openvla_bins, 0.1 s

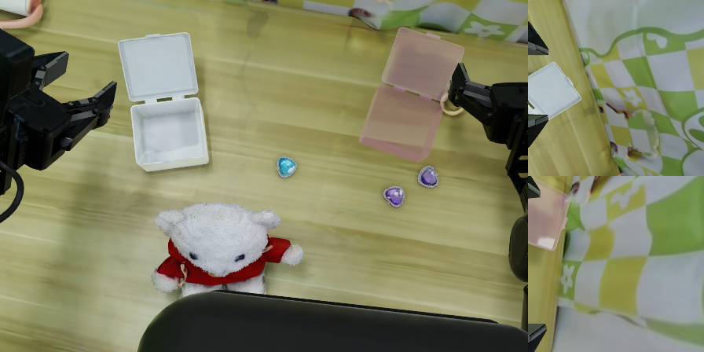R 301 -141 800, -1 -70 72, 100 0 0, 107. L -200 -107 698, 39 -56 73, 85 52 -6, 58. Camera 920, 0 -15 -99

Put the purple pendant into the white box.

128 128 128 128 128 128 255 137 131 132 126 127 134 138
